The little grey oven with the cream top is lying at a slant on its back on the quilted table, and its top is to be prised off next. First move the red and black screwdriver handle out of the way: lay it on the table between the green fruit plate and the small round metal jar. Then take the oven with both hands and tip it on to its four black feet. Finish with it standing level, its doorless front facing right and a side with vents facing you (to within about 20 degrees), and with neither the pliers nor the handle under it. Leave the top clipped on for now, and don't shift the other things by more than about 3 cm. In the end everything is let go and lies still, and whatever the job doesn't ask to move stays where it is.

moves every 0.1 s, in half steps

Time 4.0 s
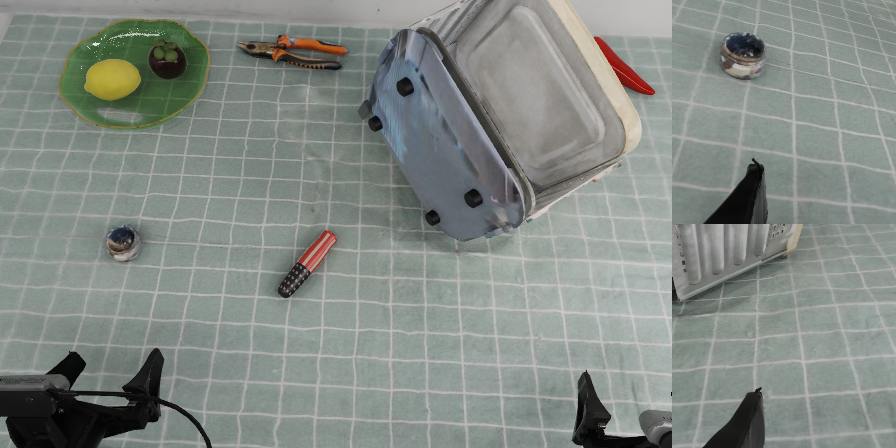C561 R584662290506539592600504492100 L439664298514540590597476496100

L502490502496502502500
L502482504492502503500
L507458512482506507500
L511438517475508512500
L520426531469514516492
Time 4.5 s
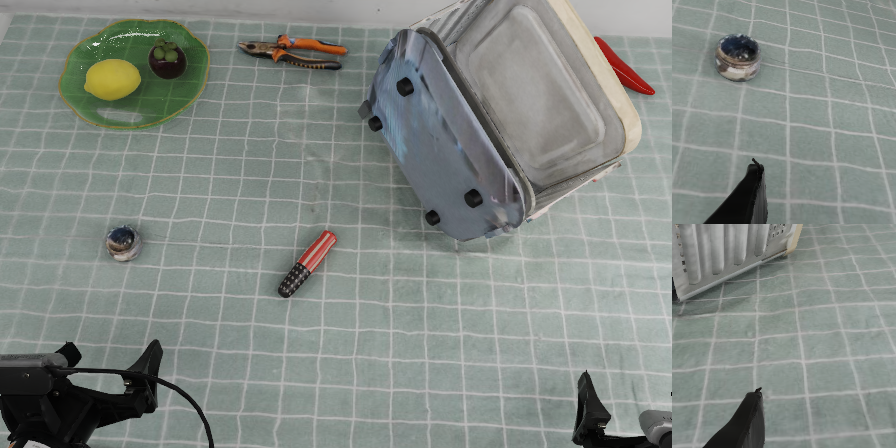C561 R584662290506539592600504492100 L440657300515550585598479495098

L525426540465516518492
L533438552463520518492
L538450558463522520500
L546468563463524520494
L552480567465526518500
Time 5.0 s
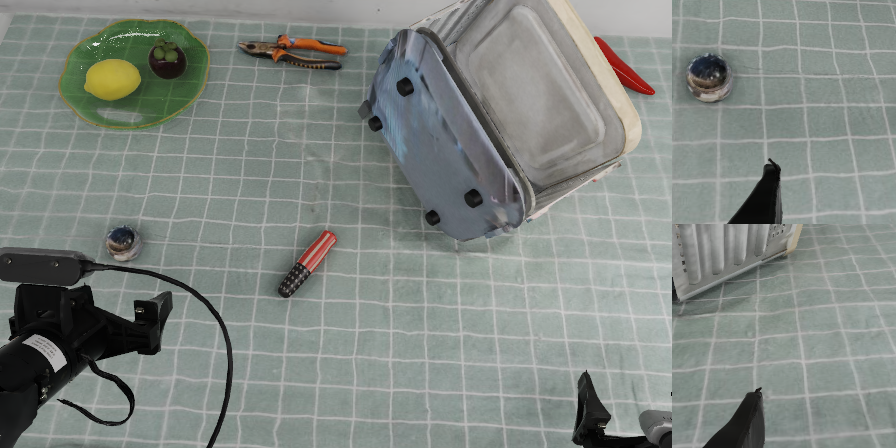C561 R584662290506539592600504492100 L447646310518571568598488486086

L539490548475518514500
L541502547479520511500
L551510551477520512500
L547510545479520511500
L551518545479520511493
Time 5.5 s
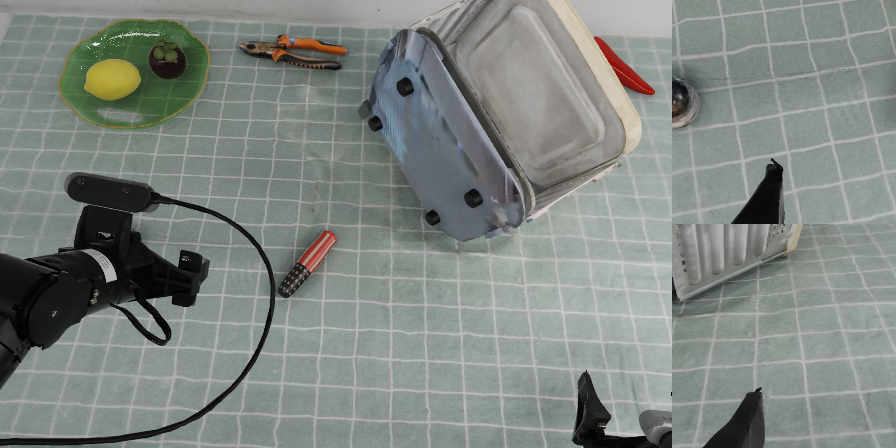C561 R584662290506539592600504492100 L456647321519584552597494475084

L555530545477522514493
L555528543481520511500
L559536540481520511500
L563542538481522511500
L562546536481522511500
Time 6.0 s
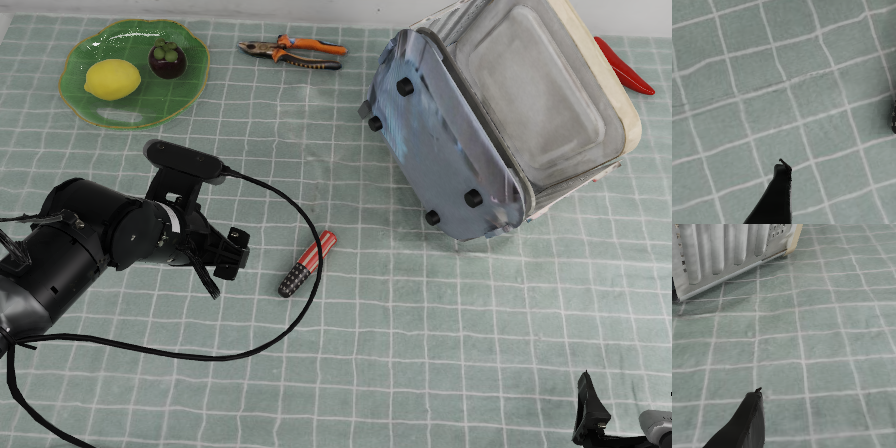C561 R584662290506539592600504492100 L467654329518591537593497463079

L564552532481522513494
L564556526481522511494
L564556524483520511500
L543540515487516509500
L539536512488512507500
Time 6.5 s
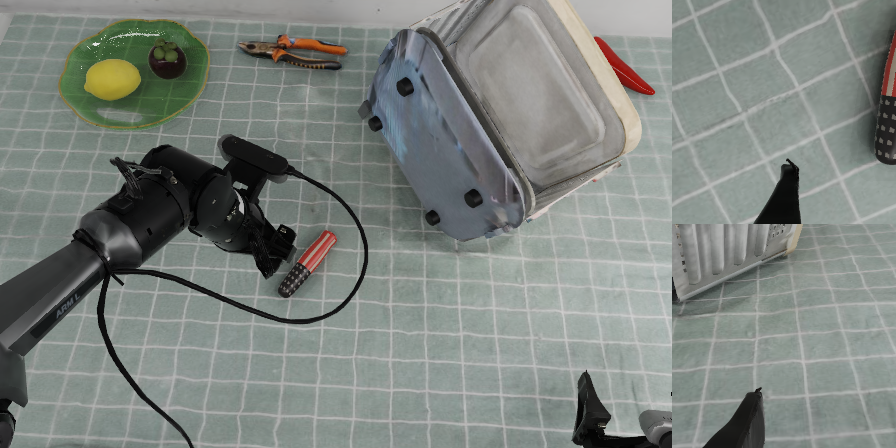C561 R584662290506539592600504492100 L477663334515596525588499452074

L535532508490512507500
L537534508490512507500
L532530504492512505500
L526526504494510504500
L520520503494508504500
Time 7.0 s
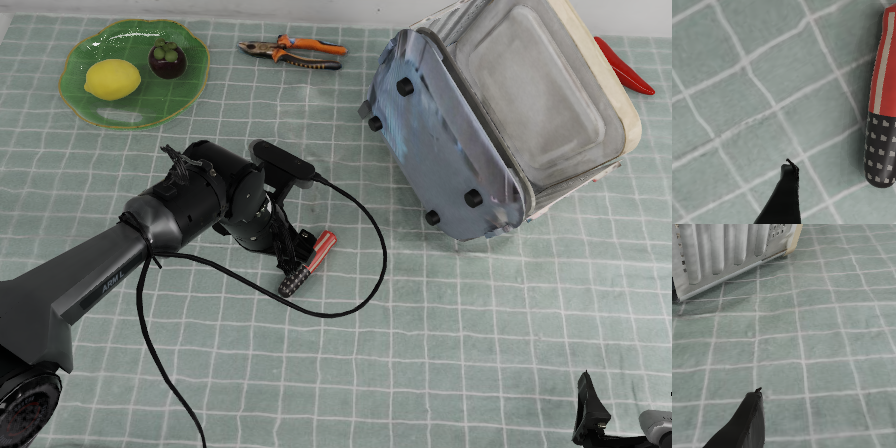C561 R584662290506539592600504492100 L483670335512597519584499446074

L520516503494506502500
L518516503496506502500
L518516501496506502500
L518516501496506502500
L516514501496506502500
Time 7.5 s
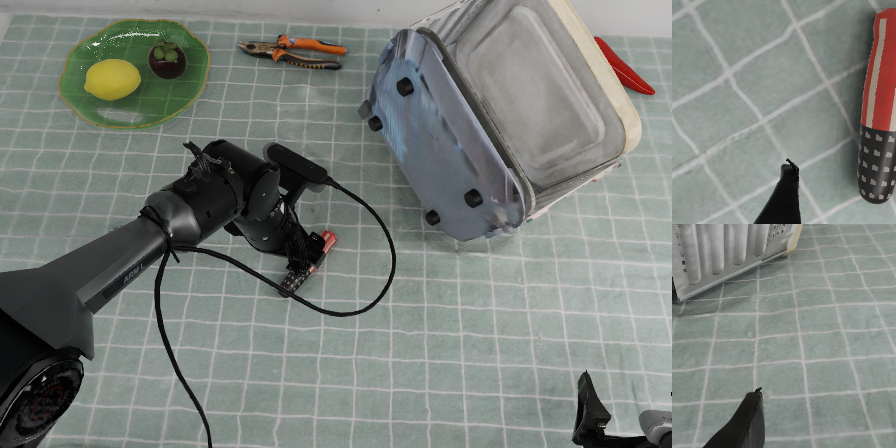C561 R584662290506539592600504492100 L485672336511598516583499444074

L512508501
L508506499
L506504500
L506504500
L506504500
L506502500
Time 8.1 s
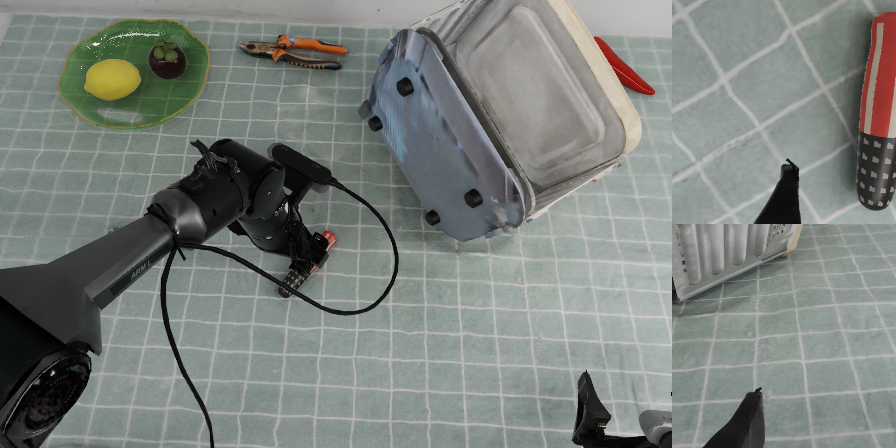C561 R584662290506539592600504492100 L486673336511598515582500443074

L504502498
hold
hold
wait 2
L508506501500502500495
L516512501500506500495
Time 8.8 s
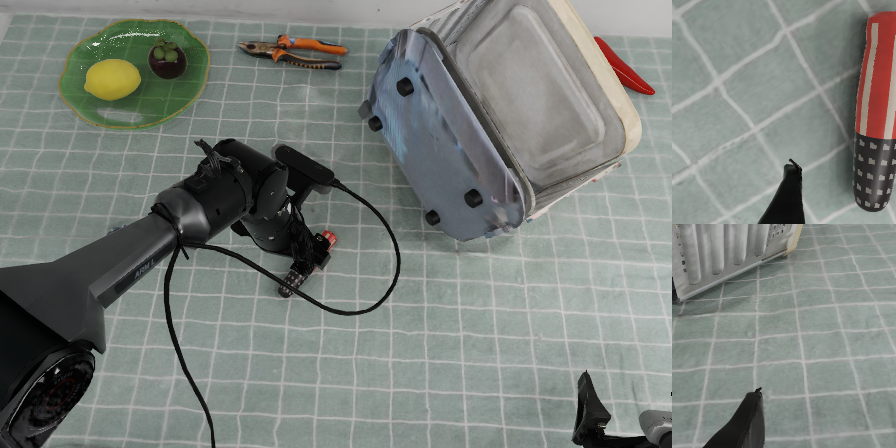C561 R584662290506539592600504492100 L487674336511598514582499442070

L528528504500510500490
L535540508502512500490
L527532510502510498490
L519530511504506498491
L513528513504502498494
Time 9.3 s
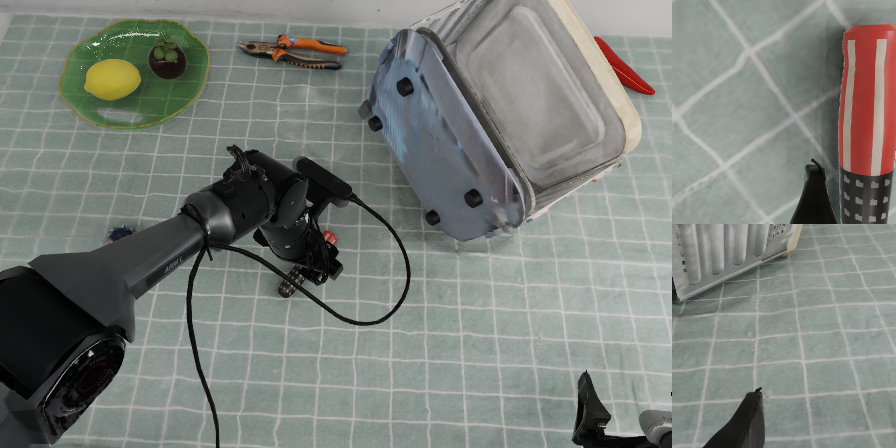C561 R584662290506539592600504492100 L491681336511599512578499437054

L511528513
L507524510
L505522508504500498495
L502520506502500498495
L502522504
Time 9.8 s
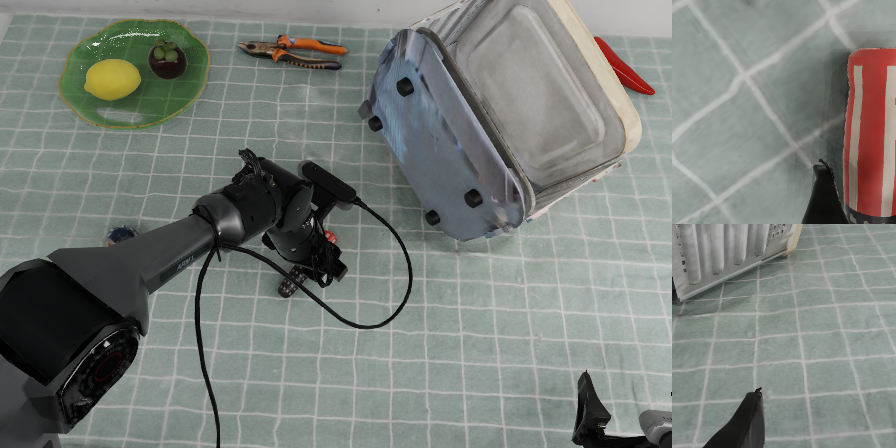C561 R584662290506539592600504492100 L493685337512598513577499437048

L502522504
L500516504
L498516504
L500516502
L498512502502498500495
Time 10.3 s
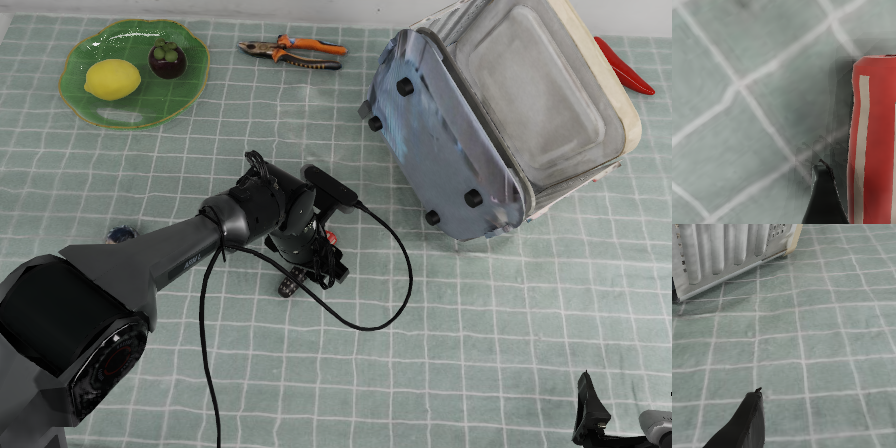C561 R584662290506539592600504492100 L493688338512598513577499437047

L498510502502498500495
L498506500502498500490
L498506500502500500490
L498504500502500500490
L498504502502500500490
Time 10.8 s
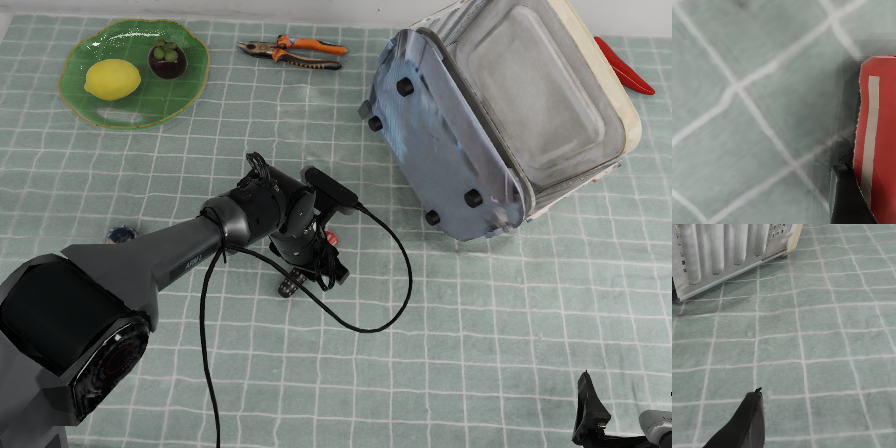C561 R584662290506539592600504492100 L493688338512598513577499436031

L498504500502500500490
L496502500500500500490
L498502500500500500490
L498502500500500500495
L498502500500500500495
